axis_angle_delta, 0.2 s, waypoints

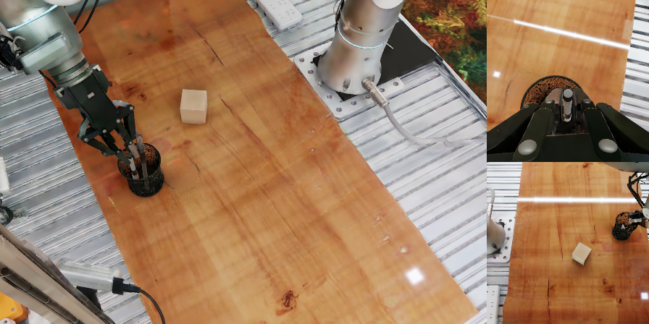R 614 51 148, -16 59 -79, 97 26 0, 10. Camera 649 550 1001, -25 -40 -88, -88 48 3

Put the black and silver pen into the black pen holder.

position: -0.2 -0.3 -0.9; rotation: -0.70 0.62 -0.36 0.5; gripper: 0.4
